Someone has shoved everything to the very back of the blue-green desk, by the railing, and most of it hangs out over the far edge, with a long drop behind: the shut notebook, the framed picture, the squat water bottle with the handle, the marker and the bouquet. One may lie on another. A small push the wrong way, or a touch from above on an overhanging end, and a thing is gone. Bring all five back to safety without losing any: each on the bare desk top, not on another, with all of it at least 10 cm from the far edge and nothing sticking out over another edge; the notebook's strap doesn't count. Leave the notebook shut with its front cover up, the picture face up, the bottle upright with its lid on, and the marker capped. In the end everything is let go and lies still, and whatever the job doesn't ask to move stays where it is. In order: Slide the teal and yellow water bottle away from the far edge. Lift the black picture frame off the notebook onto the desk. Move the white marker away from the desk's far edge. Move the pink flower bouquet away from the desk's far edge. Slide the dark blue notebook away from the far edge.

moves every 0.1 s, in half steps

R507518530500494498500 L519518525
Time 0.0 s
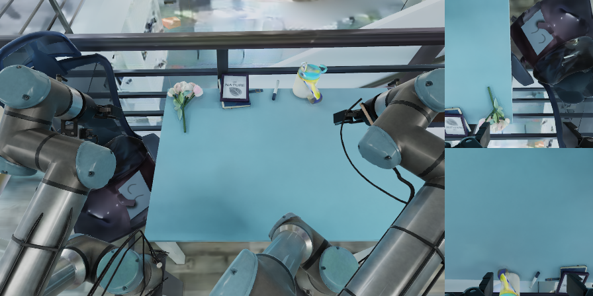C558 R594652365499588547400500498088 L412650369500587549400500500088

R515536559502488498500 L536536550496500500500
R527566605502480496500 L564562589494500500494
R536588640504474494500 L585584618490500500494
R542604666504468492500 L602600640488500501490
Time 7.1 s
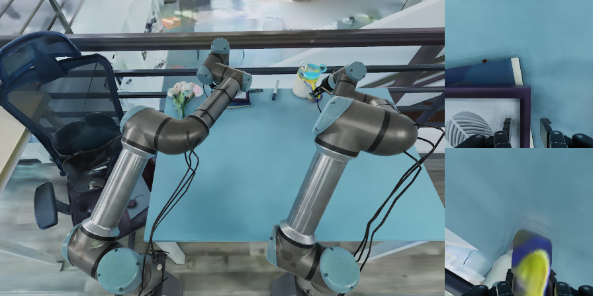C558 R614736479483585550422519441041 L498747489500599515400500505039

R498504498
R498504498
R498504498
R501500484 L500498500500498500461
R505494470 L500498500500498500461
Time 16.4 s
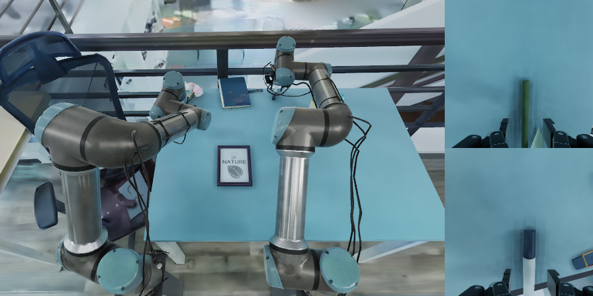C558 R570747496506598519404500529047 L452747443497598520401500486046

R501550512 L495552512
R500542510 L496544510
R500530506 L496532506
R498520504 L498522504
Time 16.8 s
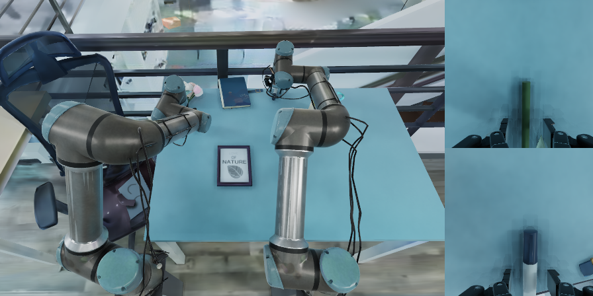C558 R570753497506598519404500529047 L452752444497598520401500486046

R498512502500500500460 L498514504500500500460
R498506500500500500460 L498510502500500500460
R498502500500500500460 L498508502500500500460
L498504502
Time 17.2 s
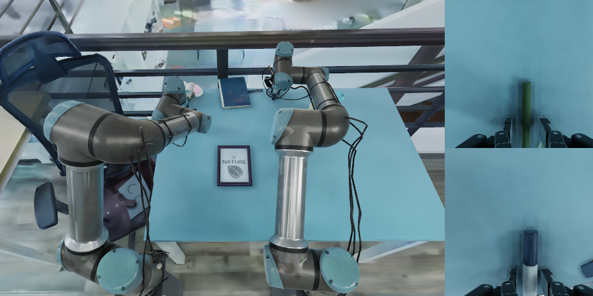C558 R570753497506598519404500529025 L452753445497598520401500486030

R498502500500500500468 L498502500500500500463
R500502498498500500483 L498500500500500500478
R500502498498500500484 L500500500500500500491
R500502498498500500484 L500500500500500500491
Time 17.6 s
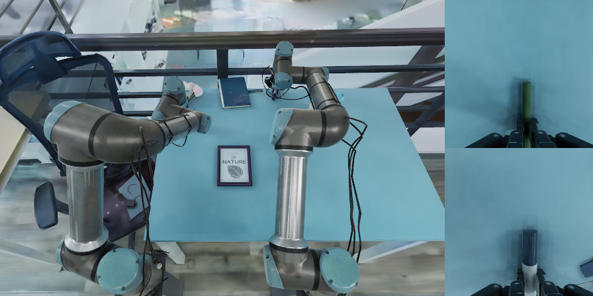C558 R570753497506598519404500529017 L452754445497598520401500486010

L500500500500500500491
hold
hold
R500478494 L502478490
R501454488 L503456482
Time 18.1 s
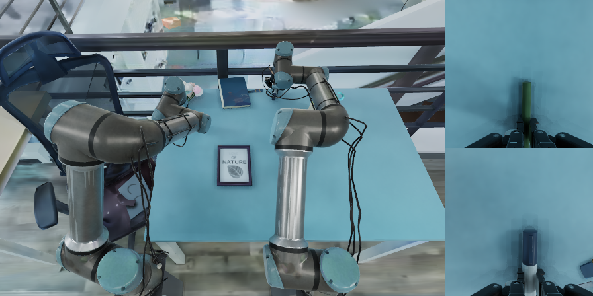C558 R570753497506598518404500529017 L452754444497598520401500486010

R501436470 L506450456
R502418456 L511446433
R503426430 L515460395
R504442404 L518474363
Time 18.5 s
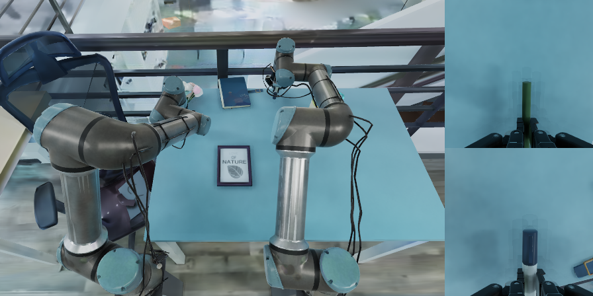C558 R570746492506598518404500529017 L452748437497598520401500486010

R506460370 L523484337
R509472339 L524490319
R510482317 L524494319
R509486303 L522494323
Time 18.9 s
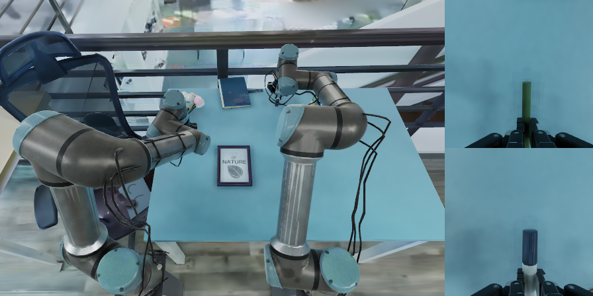C558 R570743477506598518404500529017 L455747419497598520401500486010

R509490295 L519502345
R509490291 L516508367
R509492295 L513524395
R507492299 L510536415
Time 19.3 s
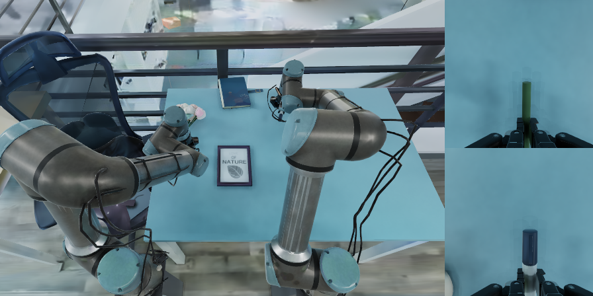C558 R571743450506598518404500529017 L457748400497598520401500486010

R506496324 L507538442
R505500346 L506538462
R506514376 L503526478
R505528396 L501518488
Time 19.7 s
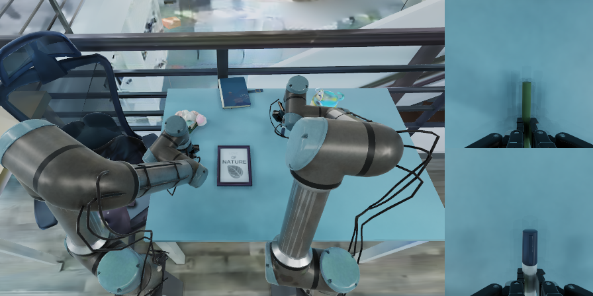C558 R572744430506598518404500529017 L458752395497598520401500486010

R504544420 L502512494500500500529
R503556438 L500506496500500500529
R504554458 L500504498500500500529
R503548474 L500502498500500500529
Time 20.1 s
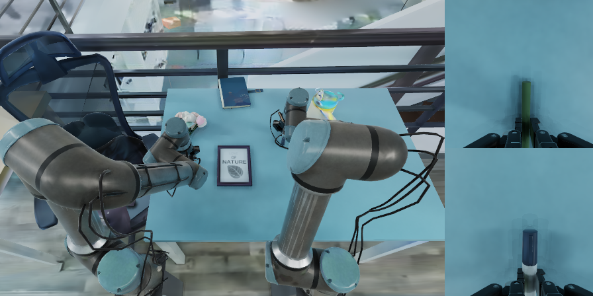C558 R572750422506598518404500529017 L458753394497598520401500486022

R503534484 L500500500500500500525
R502522492 L500500500500500500508
R502510496502500500522
R502504498502500500522
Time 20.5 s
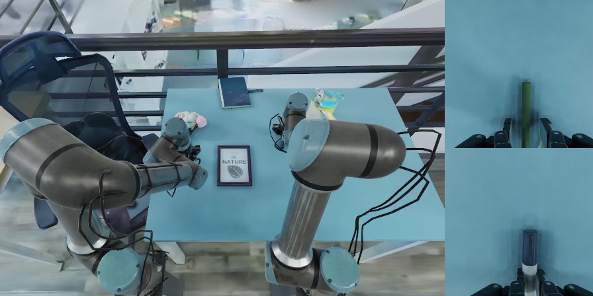C558 R572753420506598518404500529017 L458753394497598520401500486039

R502502500502500500522
R502500500502500500522
R502500502500500500513
hold
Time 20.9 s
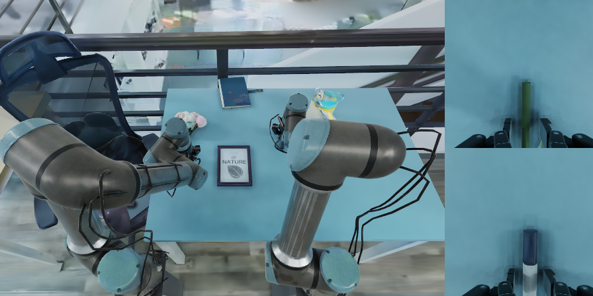C558 R572753420506598519404500529039 L458753394497598520401500486039

hold
hold
hold
hold
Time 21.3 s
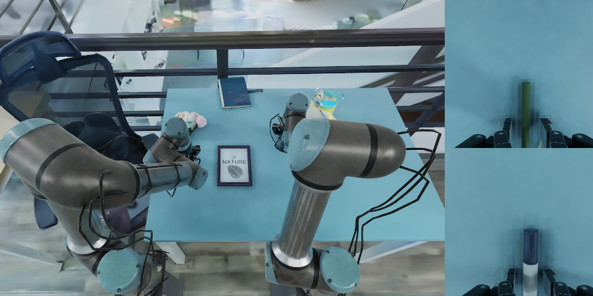C558 R572753420506598519404500529038 L458753394497598520401500486039

hold
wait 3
R498474494 L502472494
R496448490 L504446490
R486424505 L516414501
